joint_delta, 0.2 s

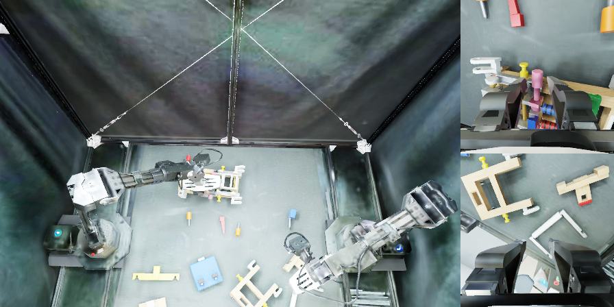R joints 29 -22 33 0 66 92, -149 -223 183, -11 17 -98, 46 -87 -20, 29. L joints 31 14 21 -18 40 -43, 176 74 60, -4 -34 -94, 7 94 -34, 28. Camera -215 28 1236, 44 -2 -90, 1 -100 3

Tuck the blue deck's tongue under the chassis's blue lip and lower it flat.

R500500500500500500501 L494499504498500502501
